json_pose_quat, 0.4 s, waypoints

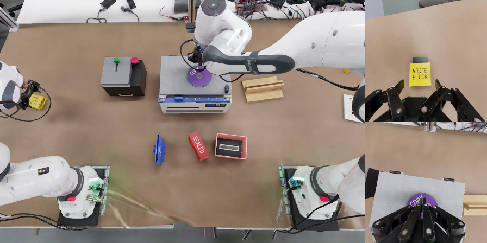R 517 -33 211, 18 3 -98, 13 -99 -1, 2. L 423 845 54, 8 31 -95, 96 -28 -1, 85. Camera -14 35 938, 32 2 -95, 0 -100 -2
{"right": {"position": [0.517, -0.033, 0.211], "rotation": [0.012, -0.994, -0.063, -0.090], "gripper": 0.002}, "left": {"position": [0.423, 0.845, 0.054], "rotation": [0.102, -0.791, -0.589, -0.128], "gripper": 0.085}}

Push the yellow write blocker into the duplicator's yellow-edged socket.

{"right": {"position": [0.524, -0.027, 0.212], "rotation": [0.007, -0.994, -0.056, -0.093]}, "left": {"position": [0.426, 0.851, 0.052], "rotation": [0.104, -0.785, -0.596, -0.135]}}
